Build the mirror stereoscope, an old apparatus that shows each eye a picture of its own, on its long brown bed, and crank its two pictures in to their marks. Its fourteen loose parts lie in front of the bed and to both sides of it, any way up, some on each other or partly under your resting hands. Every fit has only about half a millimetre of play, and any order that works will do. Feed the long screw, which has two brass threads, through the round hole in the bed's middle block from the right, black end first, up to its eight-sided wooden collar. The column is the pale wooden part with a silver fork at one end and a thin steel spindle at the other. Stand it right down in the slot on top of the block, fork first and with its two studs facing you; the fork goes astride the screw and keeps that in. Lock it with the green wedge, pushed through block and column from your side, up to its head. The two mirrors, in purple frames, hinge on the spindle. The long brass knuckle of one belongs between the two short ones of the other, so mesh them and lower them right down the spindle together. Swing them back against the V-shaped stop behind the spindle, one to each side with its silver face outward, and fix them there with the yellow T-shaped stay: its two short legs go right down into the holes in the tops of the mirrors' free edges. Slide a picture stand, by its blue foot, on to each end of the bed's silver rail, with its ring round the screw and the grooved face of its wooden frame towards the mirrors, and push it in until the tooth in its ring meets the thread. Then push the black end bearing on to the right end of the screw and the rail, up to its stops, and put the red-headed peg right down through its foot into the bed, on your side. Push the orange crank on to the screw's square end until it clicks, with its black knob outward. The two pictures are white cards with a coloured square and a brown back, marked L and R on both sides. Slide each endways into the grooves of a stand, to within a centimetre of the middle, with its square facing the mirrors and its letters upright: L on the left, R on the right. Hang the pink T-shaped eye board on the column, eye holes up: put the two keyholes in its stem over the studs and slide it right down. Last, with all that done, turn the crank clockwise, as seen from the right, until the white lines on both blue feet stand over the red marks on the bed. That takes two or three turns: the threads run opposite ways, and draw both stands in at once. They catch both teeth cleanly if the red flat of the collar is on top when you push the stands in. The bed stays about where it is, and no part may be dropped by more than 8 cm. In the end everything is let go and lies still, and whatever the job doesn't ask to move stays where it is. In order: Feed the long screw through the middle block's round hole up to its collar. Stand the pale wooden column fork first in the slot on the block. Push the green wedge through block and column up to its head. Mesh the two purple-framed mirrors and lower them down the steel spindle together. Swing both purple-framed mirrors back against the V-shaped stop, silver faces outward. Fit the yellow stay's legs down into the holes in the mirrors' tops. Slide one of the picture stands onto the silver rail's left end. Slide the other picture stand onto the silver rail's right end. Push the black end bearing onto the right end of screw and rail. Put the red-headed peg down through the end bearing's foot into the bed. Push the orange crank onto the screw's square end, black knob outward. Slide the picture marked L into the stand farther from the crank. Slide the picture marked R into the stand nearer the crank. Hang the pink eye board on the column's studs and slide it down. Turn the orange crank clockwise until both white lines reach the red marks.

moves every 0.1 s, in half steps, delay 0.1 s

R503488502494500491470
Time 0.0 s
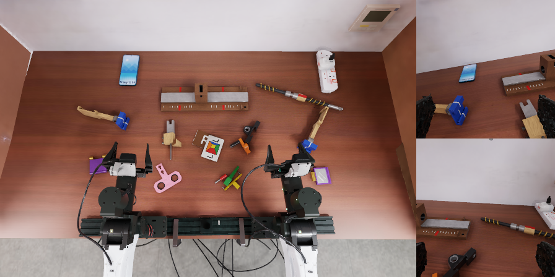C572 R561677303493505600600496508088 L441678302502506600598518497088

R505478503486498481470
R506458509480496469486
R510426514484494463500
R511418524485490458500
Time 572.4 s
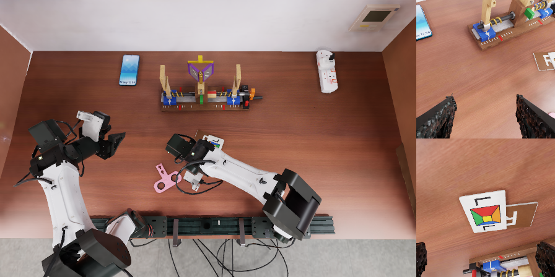C572 R502706300513593533410497544088 L429677313542564565587490452051

R496508502502482494500
R499510504502486497500
R499514504501488496500
R501516503501488496500
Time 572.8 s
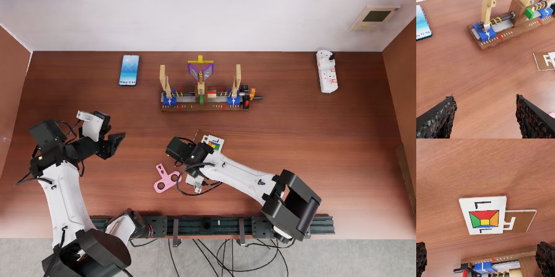C572 R501707299513593535407499537088 L429677313542564565587490452051

R499516504499490497500
R502516504498492496500
R501512503499492497500
R499508502499494497500
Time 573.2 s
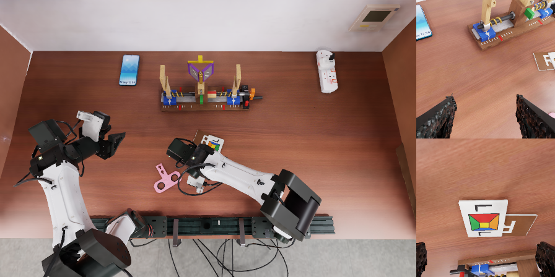C572 R501709299512593536406499534088 L429677313542564565587490452051

R500508500499494497500
R499506502
R499506502
R499504502
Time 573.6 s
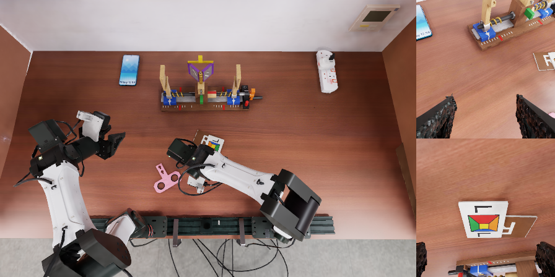C572 R501709299512593536405500532088 L429677313542564565587490452051

R500504500
R500504500
R500504500
R500504500
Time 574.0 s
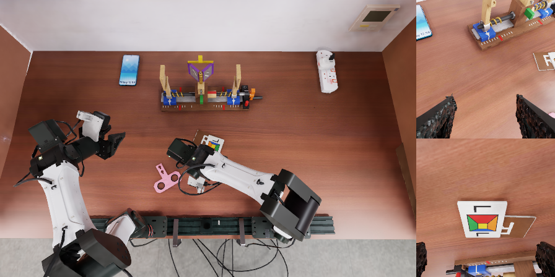C572 R501709300512593536405500531088 L429677313542564565587490452051

hold
hold
hold
hold
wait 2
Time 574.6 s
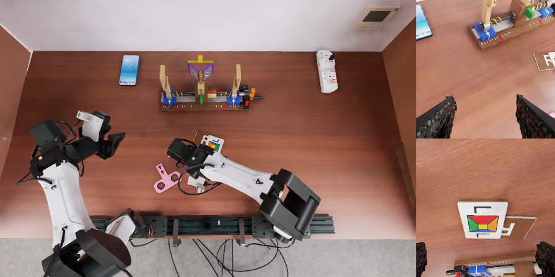C572 R501710300512593536405500531088 L429677313542564565587490452051

hold
R501524503497502501500
R501546506495500504500
R507560507494500501500
R513556506493502500500
R508542506493500500500
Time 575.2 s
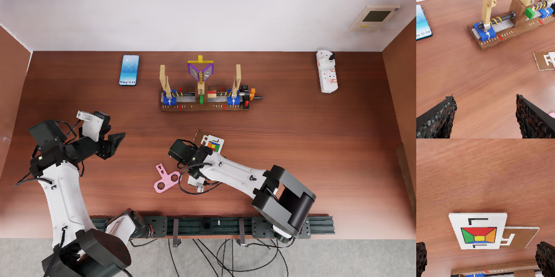C572 R501717301511593536405499531088 L429677313542564565587490452051

R507532504494500501500
R506526506
R507524504
R505522503494500501500
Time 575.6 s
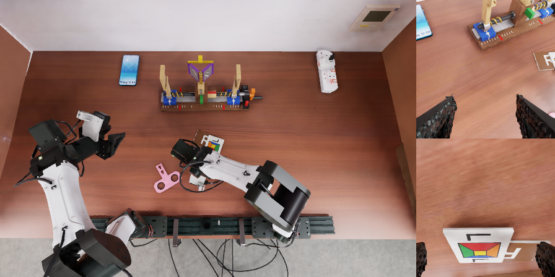C572 R502722303511593536405499531088 L429677313542564565587490453051

R505520503494500501500
R504520505
R503516502
R506510502497500501500
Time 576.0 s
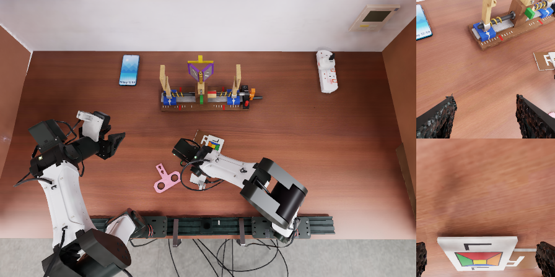C572 R502725304511593536405499531088 L429677313542564565587490453051

R508504503498500499500
R507500504
R507500504
R505500503
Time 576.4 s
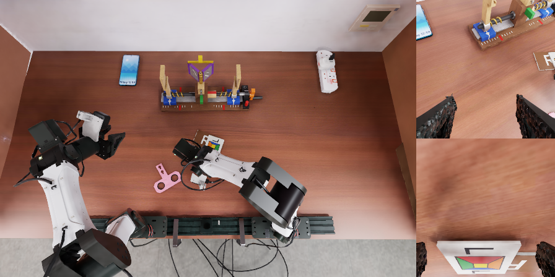C572 R502726304511593536405500531088 L429677313542564565587490453051

R505500503
R505500503
R505500503
hold
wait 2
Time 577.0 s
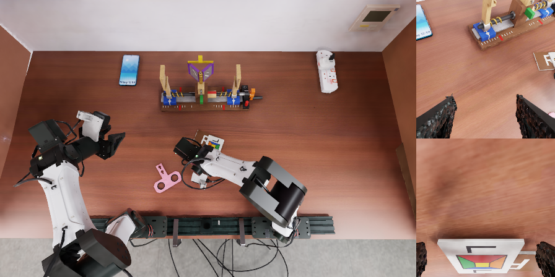C572 R503726305512593536405500531088 L429677313542564565587490453051

hold
R498500499500500500460
R498500499500500500460
R498500499500500500460
R498500499500500500460
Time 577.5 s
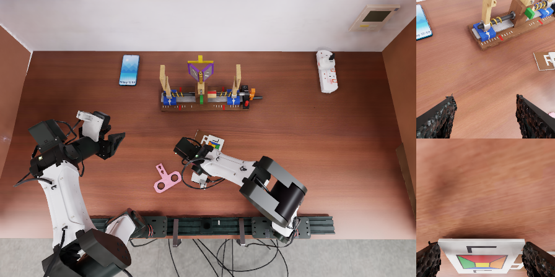C572 R503726305512593536405500531065 L429677313542564565587490453051

R498500499500500500460
R498500499500500500460
R490454508504500505490
R483408515509500508490
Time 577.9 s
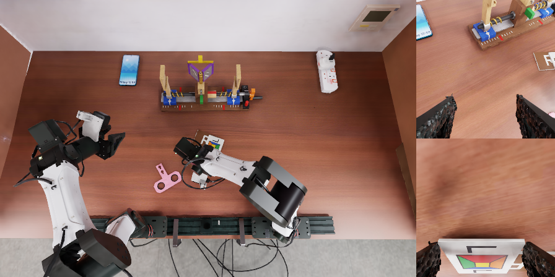C572 R503726304512593535405501531065 L429677313542564565587490453051

R481410514508500510490
R475418519512500515490
R485442512508500510490
R493458503502500504490
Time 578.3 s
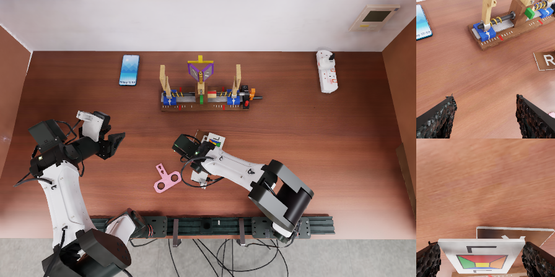C572 R504718304513593535405502531065 L429677313542564565587490453051

R488460507504500505490
R482462512508500510490
R481464514509500511490
R482466512508500510490
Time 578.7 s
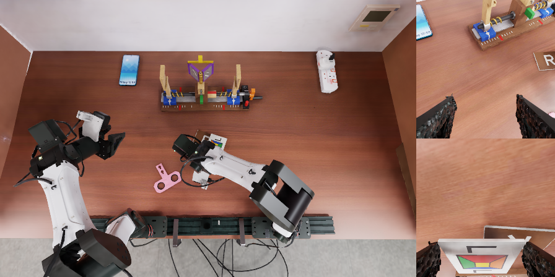C572 R505717303516593533405505531065 L429677313542564565587490453051

R483466511508500510490
R482466512508500510490
R483470511508500510490
R488478507504500508490
R496492502
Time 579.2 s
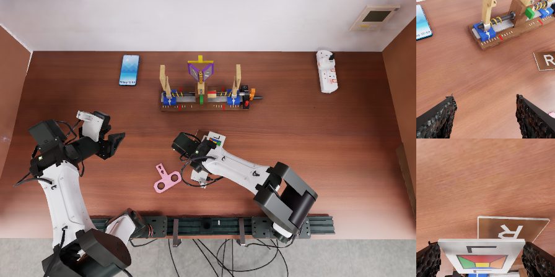C572 R504714304512593535405501531065 L429677313542564565587490453051

hold
hold
hold
R490516501496504509490 L508496527506510502500
R481530499494508520490 L515494553512520501500
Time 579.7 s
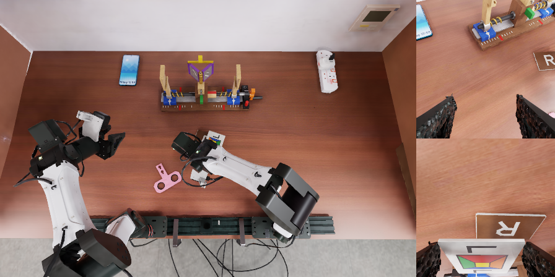C572 R503713305511593536405499531065 L428677313542563565587491452051

R469540506494510527490 L520498578516528498500
R472550506491510528490 L528506584515532496500
R484554499489508519490 L528506569513530494500
R483548501489506519490 L530508570514530493500
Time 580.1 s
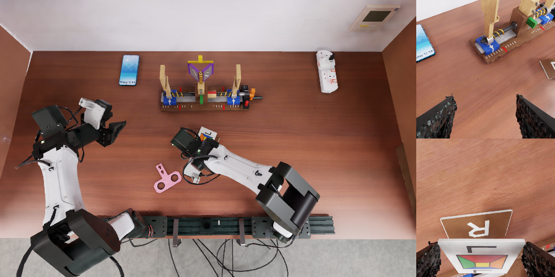C572 R494713309494592539408480533065 L429677325548559565582495443051

R477542506491504525490 L531510576517532492500
R482540505491504521490 L530514566514528493500
R484530506491502521490 L537520563514530493500
R477520509494500523490 L541522568517532492500
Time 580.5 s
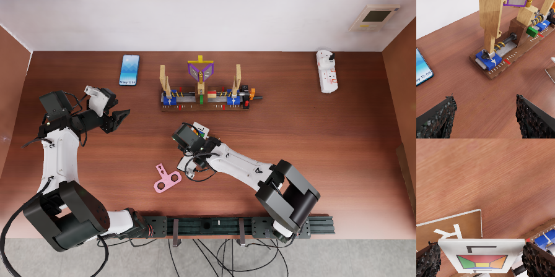C572 R487712313479589541413464533065 L430679336556554563575499434051

R479518510497500522490 L542524564516530494500
R479516510496500524490 L549534559514532493500
R477514509495498526490 L553534562517532492500
R482514509495498526490 L553532557516530491500
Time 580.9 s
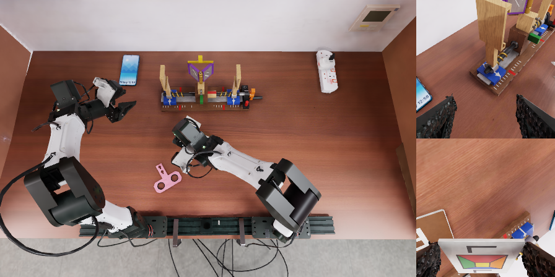C572 R480708318464582545420448530065 L434682347565547560566504425051

R477512509496496528490 L554538546511530491500
R474508509497494534490 L553536543513528492500
R471500512496492538490 L542526531511522495500
R473500508496490538490 L533520512506516494500
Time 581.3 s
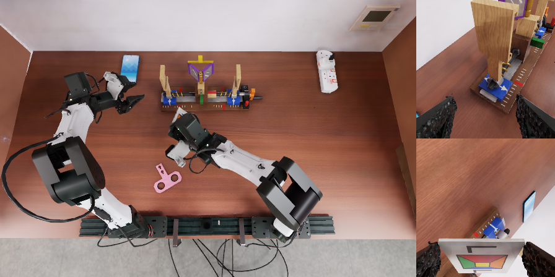C572 R473701324446569549433430524065 L440687356573542555557508418051

R479496503497488537490 L522510503503510495500
R482496498498486535490 L518508502502508497500
R488500497497484534490 L519512501499508497500
R488498499498482535490 L519512501499508497500
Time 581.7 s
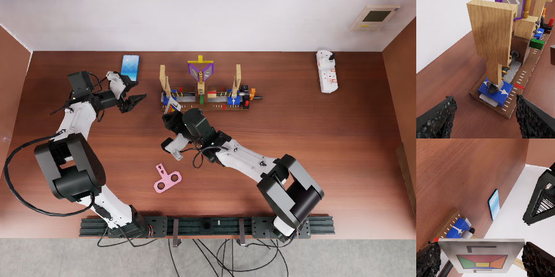C572 R466691328428548550452413514065 L441687357574540554555509417051

R488506499498482535490 L516512501499506497500
R488520499496480531490 L510510499
R494546491489486517490 L506504499
R497554493488486518490
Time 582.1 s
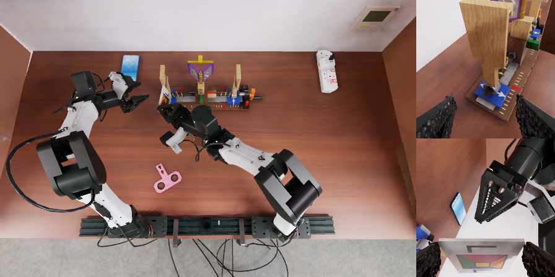C572 R463681332415524547474404501065 L443689357576539552553508416051

R496546499492484526490
R501548506493482529490
R508558506491482525490
R508560498487486513490
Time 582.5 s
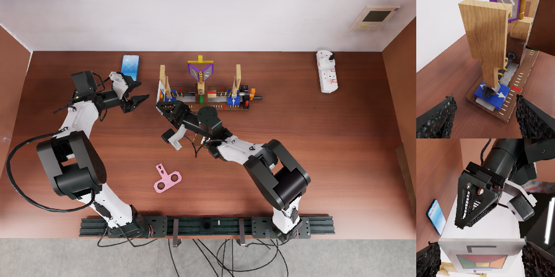C572 R461678334409504542493401493065 L443689357576539552553509415051

R506558499483488503490
R503548502486492500490
R505538511489494502490
R505532518493496503490
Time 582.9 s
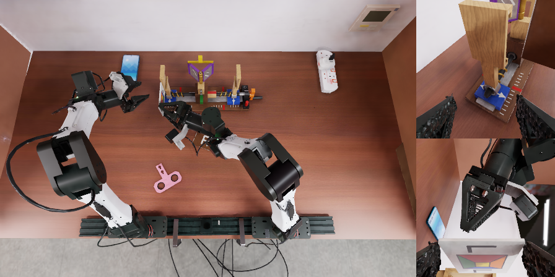C572 R462682334407500537498400495065 L443689357576539552553509415051

R503528521493498503490
R502528516494498501490
R502528508493498500490
R503528507493498500490
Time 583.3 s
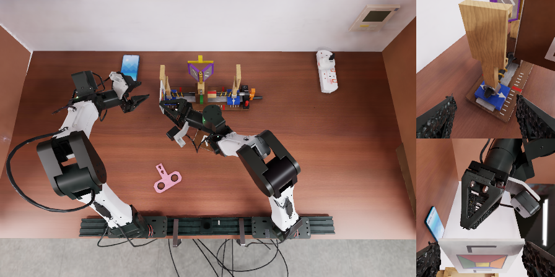C572 R462682336407499536500400495065 L443689357576539552553509415051

R503528507493500500490
R503528507493500500490
R503530507494500498490
R504526505494500498490
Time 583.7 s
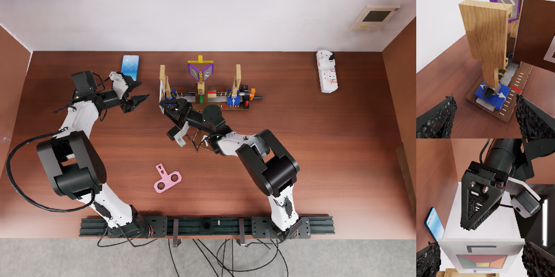C572 R462683337406499535500400496065 L443689357576539552553509415051

R503514502
hold
hold
hold
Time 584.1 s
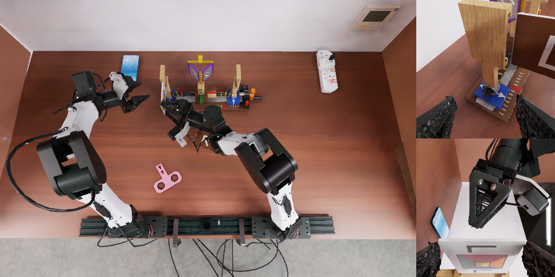C572 R462685337406500535500400498065 L443689357576539552553509415051

hold
R501502503
R498502506
R498502506
R499500504
hold
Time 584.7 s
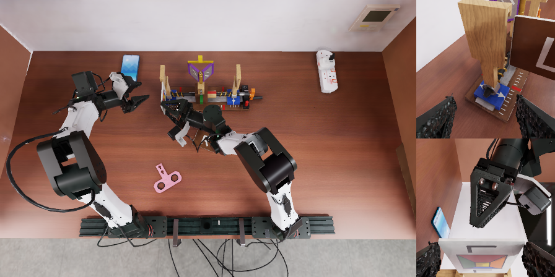C572 R462686338406500535500400498065 L443689357576539552553509415051

hold
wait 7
R500500500500500500508
hold
R499500502
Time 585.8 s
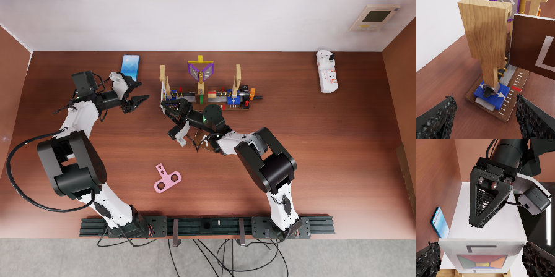C572 R462685338406500535500400498065 L443689357576539552553509415051

hold
R501500503
R501502503
R501504503
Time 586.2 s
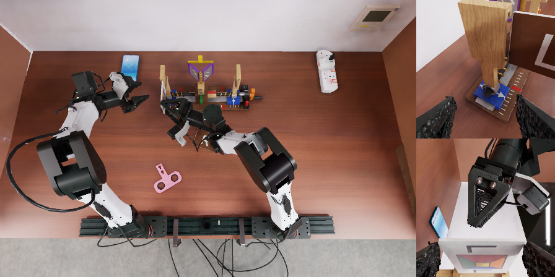C572 R462685338406499535500400498066 L443689357576539552553509415051

R499502504
R498504503
R499504502
R499504502
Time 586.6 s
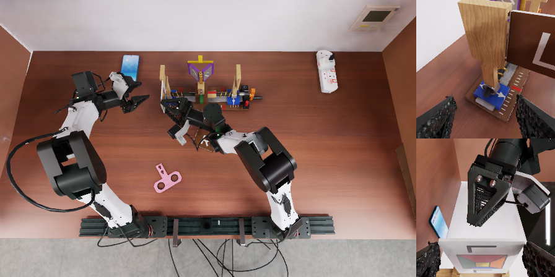C572 R462685339407499535500400498066 L443689357576539552553509415051

R501504503
R501504503
R501502503
R501502503
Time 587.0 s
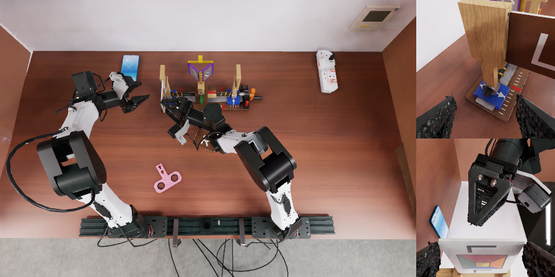C572 R462685339407499535500400498066 L443689357576539552553509415051

R499500502
R498502503
R499502504
R501500506
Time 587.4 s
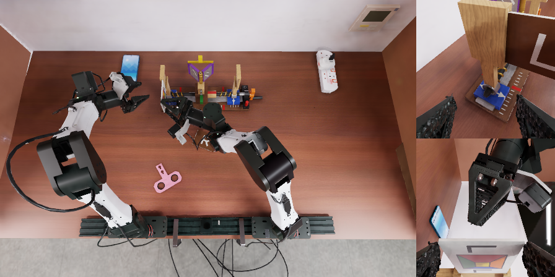C572 R462685340406499535500400498066 L443689357576539552553509415051

R501500506
R500500507
R501500510
R501500510
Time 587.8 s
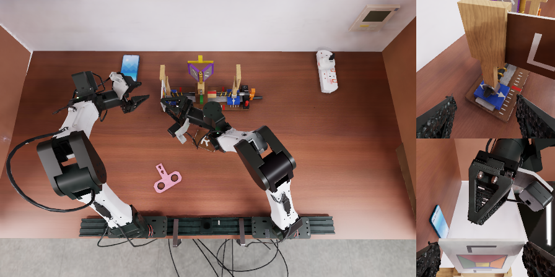C572 R462685340406500535500400498066 L443689357576539552553509415051

R502500508
R501500510
R500500514
R500500514
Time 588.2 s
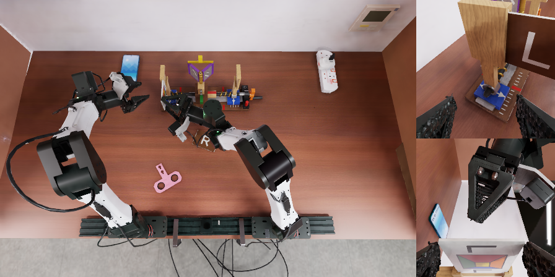C572 R462685342406500535500400498066 L443689357576539552553509415051

R502500516
R501500517
R500500514
R500500514
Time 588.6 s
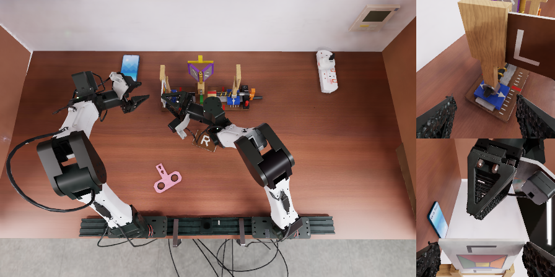C572 R462685345406500535500400498066 L443689357576539552553509415051

R499500516
R501500517
R502500516
R500500514
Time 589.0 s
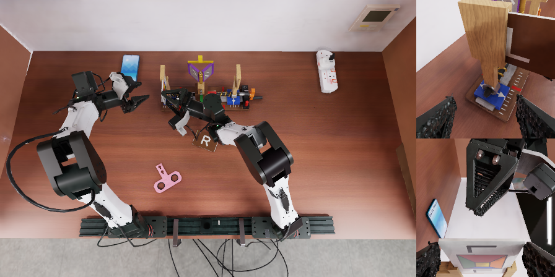C572 R462685347406500535500400498066 L443689357576539552553509415051

R500500514
R501500517
R501500517
R500498514
